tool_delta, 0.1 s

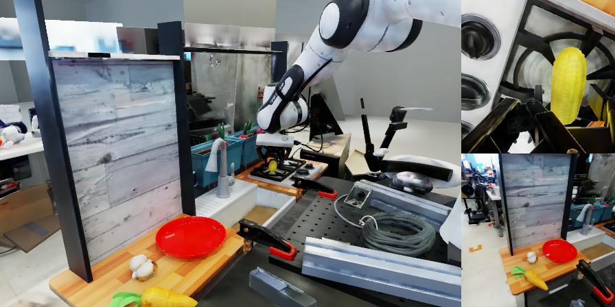R 175 390 1116, 5 97 26, -98 0 19, 51. Camera 440, 0 29 96, 100 0 0

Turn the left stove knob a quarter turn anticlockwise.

R503496467500501499499
